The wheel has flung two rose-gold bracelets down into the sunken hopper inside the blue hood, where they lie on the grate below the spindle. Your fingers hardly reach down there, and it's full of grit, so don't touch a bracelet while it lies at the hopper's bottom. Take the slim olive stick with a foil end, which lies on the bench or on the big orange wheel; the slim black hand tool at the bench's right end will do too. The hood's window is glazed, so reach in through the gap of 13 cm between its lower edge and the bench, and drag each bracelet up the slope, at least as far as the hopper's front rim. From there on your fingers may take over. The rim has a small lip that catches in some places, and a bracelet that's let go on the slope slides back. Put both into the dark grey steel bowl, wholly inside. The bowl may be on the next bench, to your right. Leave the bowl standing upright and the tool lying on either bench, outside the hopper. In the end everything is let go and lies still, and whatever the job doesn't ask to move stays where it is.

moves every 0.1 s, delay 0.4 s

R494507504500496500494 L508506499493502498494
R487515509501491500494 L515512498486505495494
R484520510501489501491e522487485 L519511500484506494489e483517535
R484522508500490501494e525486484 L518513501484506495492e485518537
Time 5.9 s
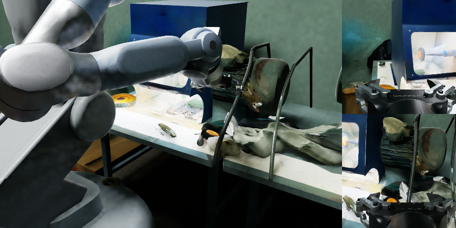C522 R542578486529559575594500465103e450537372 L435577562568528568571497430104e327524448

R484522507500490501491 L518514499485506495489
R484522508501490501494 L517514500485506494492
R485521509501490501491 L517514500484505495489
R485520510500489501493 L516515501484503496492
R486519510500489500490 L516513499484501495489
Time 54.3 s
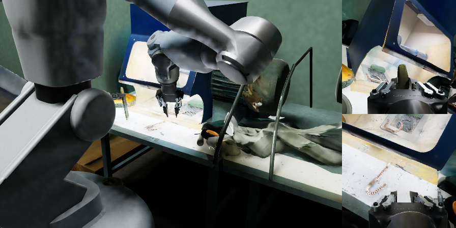C522 R505612521507589544599500485028e542532408 L459603557592501540536452420026e321546508

hold
hold
L512500510500497499490
L524501519499495498490
L519499513499497498490e519519483
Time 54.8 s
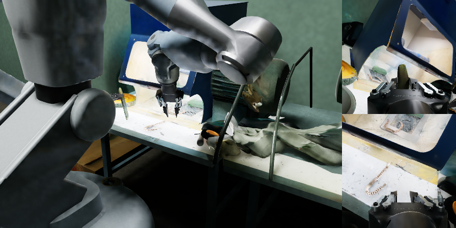C522 R505612521507589544599500485028e542532408 L458604558591499542536450422026e324549502

L518500513500497498490e522519479
L522503520499494498490
L517501516499496498490
L518499511502500502490
L522501509504502505490e515511499
L523495507507501505490e516511495
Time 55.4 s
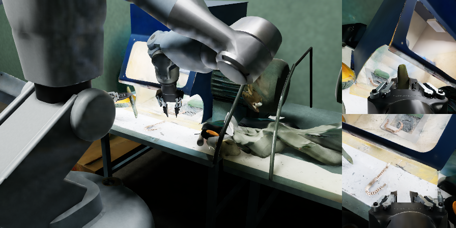C522 R505612521507589544599500485028e542532408 L467605564587497548540448425026e332557497

L516494504509499505490
L514494501510499505490
L515494499509500505490
L513494498509501504490
L510494498510502504490
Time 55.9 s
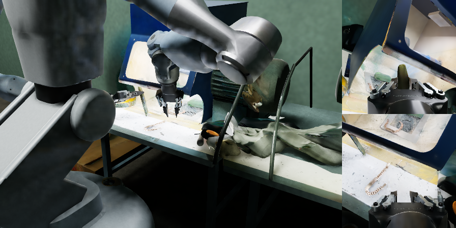C522 R505612521507589544599500485028e542532408 L477604569587499549544456421026e340563496

L511495499512502505490e508505497
L513496500512501505490e511506497
L514497502512500505490
L514497501513501506490
L515498504511500505490
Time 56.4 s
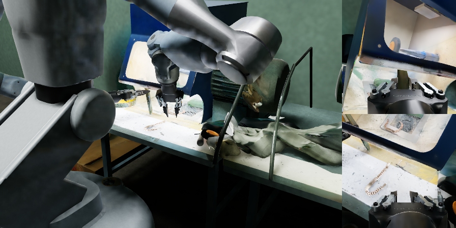C522 R505612521507589544599500485028e542532408 L483602569588498547546476414026e343565497

L515498508509498504490
L517501519502495502490
L519503527496492500490
L514502522497494500490
L513508519496495502490e514506513
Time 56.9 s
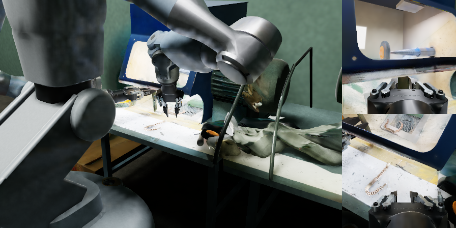C522 R505612521507589544599500485028e542532408 L490601570588497547547501412026e349568497

L515516524494494505490e517506517
L517512518496496504490
L513512519495495501490
L510517519493494501490
L506513515495495501490e510502515
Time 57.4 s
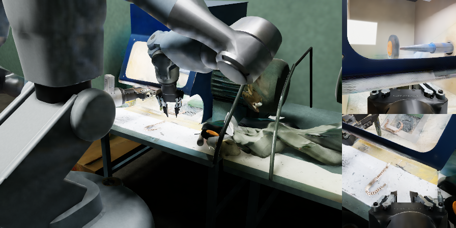C522 R505612521507589544599500485028e542532408 L497605581583503556556498417026e358572500

L497505501499499500490e493497516
L492501489501503500490
L490500487501503500490
L492501488
L496502492
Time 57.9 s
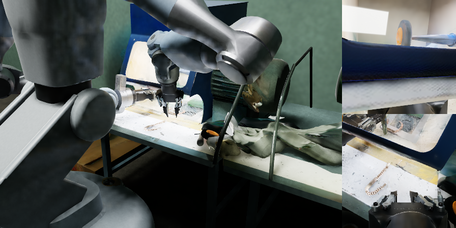C522 R505612521507589544599500485028e542532408 L502610590578510562563493423026e366574504

L497502493e492497508
L497501494e491496510
L500501495
L502501498
L504498502
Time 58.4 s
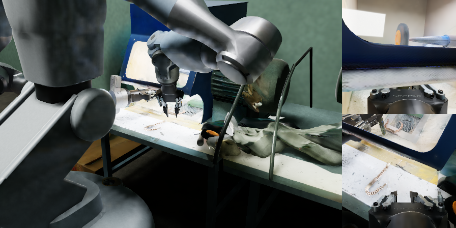C522 R505612521507589544599500485028e542532408 L498609587579508561561494421026e361573506

L506496505
L505496503
L503496501
L501498500
L501498500
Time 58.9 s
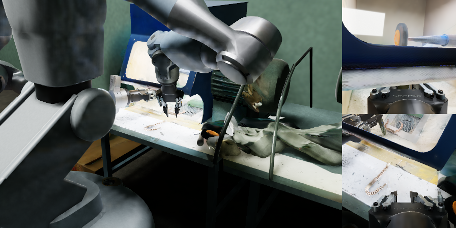C522 R505612521507589544599500485028e542532408 L498609586579509560561494421026e359572508

L501498500
L501498500
L501498500
hold
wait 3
L503501503501496502490
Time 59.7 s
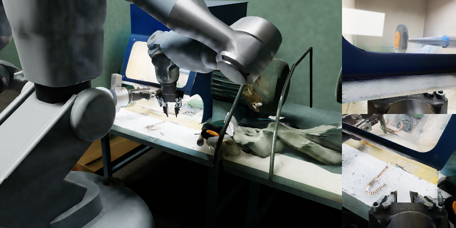C522 R505612521507589544599500485028e542532408 L499608587579509560561494421026e360572509

L507502505503492504490
L510502504504493503490
L509505504503496503490
L511508507506499504490e512501518
L515507508509501505490e514500524
L513506503508503507490
L509504499506503508490
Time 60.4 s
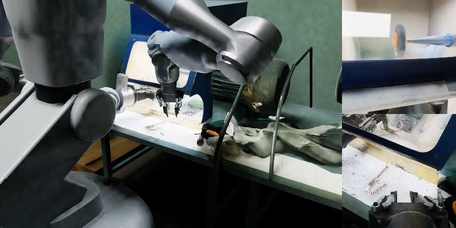C522 R505612521507589544599500485028e542532408 L502608589574509567567500426026e366574508

L508503499507503507490
L509501501507503506490e503497518
L508504501507503506490e503497519
L508504500508503506490
L505505498507503505490
